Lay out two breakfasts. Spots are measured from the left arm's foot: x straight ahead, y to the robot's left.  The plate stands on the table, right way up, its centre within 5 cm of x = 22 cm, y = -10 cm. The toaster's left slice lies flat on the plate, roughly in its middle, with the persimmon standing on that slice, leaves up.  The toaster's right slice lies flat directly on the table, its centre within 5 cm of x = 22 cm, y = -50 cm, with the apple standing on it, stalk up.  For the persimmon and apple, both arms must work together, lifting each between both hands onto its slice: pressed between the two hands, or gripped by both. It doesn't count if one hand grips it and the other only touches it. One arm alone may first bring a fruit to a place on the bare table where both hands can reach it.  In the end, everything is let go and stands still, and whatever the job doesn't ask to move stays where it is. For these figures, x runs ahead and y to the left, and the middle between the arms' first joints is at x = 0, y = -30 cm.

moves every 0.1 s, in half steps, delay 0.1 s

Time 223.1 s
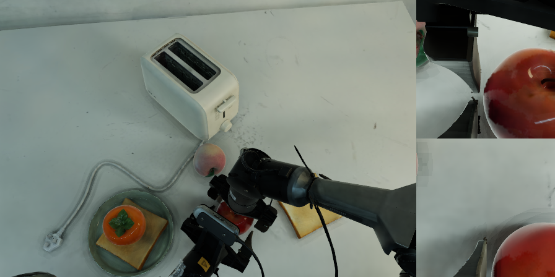C563 R517684299501600500582499442085 L515676290548558566582498443085

R496496498500496502492 L498504500500500502492
R496496500502496502492 L498504500500500502492
R496496500502496502492 L498504502500500502492
R496496500502496502492 L500504502500500502492
R496496500502498502492 L500504500500500500492
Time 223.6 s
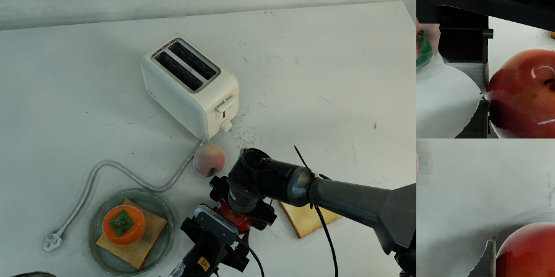C563 R517684299501600500582499443074 L515676291547558566582498443072

R496496500502498502492 L500504500500500500492
R496496500502498502495 L498504500500500502492
R496496500502498502495 L498504502500500502495
R496496500500498502506 L498504502500500502506
R498496500 L498504500
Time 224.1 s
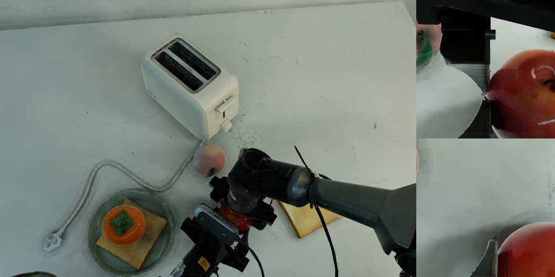C563 R517684299501600500582499443073 L515676291547558566582498443070

R498496500 L498504500
R496496500 L500504500
R496496502 L498504500
R496496502 L498504500
R496496502 L498504502
R496496502 L498504500
R496496502 L498504500
R496496502 L498504500
R496496500 L498504500
R498498500 L498504500
L498504502
L498504500
R500496500 L500500500
R500494500 L500494500
R506478501500500500500 L504476500
R510460501 L508460501
R533452507500502500500 L534450505500502498500
R557450511 L555448509500504498500
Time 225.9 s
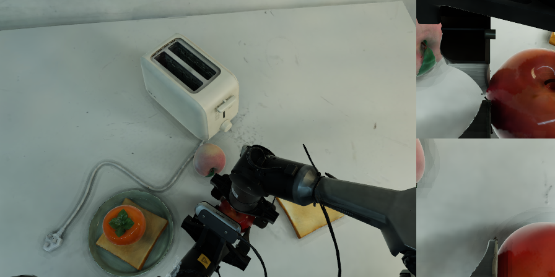C563 R518680300500600500582500443073 L516673291547558567582500443070

R549466509500504498500 L549464509
R557478509 L556474507
R567486510498504498500 L567484510496504500500
R560492508 L560488508
R563496510498504498500 L566492508498506498500
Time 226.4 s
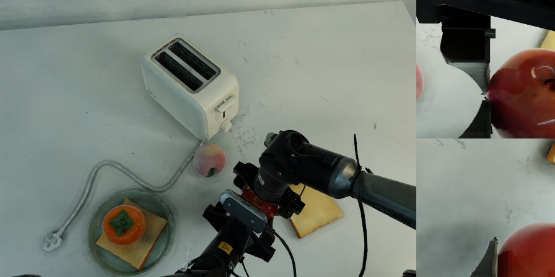C563 R529673303500600501581500441073 L527666294548558566581500441070

R573500513500504498500 L571496511498506498500
R563502510 L562498508
R565506510500504498500 L565500510498504500500
R571508513498504498500 L571504513498504500500
R559508510 L561504510
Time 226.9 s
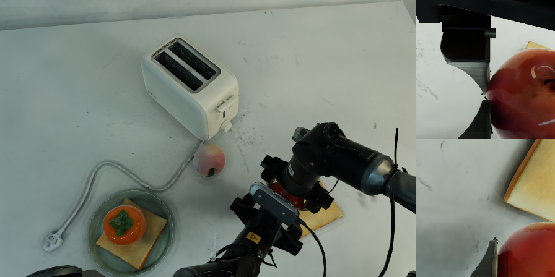C563 R543673305501600500579499439073 L540665297551558564579499439070

R557512509 L557508509498504500500
R559516510500504500500 L559510510
R557520509 L557516509500506500500
R549522509 L549518509
R536526505 L536522505
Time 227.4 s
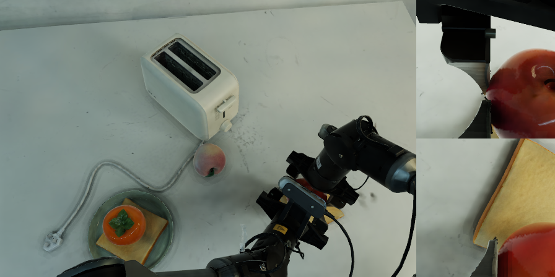C563 R555675308501600500578499437073 L552667300552558563578499437070

R526526504500502498500 L526522504
R514526501 L516522501
R508526501 L510522501
R504520500 L506516501
R504514500 L504510500
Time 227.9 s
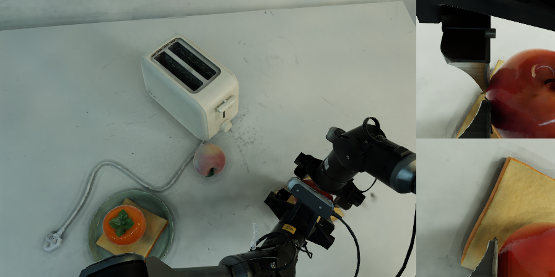C563 R559679308500600500577500436073 L556671300553558562577499436070

R502508500 L504506500
R502506500 L504504500
R502506500498500500528 L502504500500500498530
R502506500498500500528 L502504500500500498530
R500506500498500500516 L502504500500500500518
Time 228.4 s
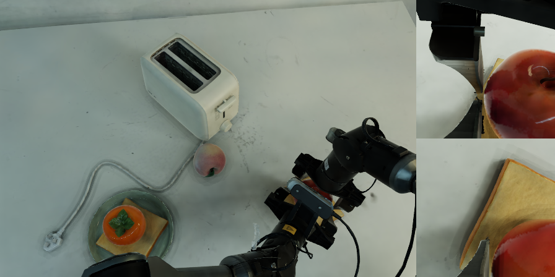C563 R559679309500600500577500436097 L556672300553558562577498436097

R500506500 L502504500
R500506500 L502504500
R500506500
R500506500
R504494502 L493498491
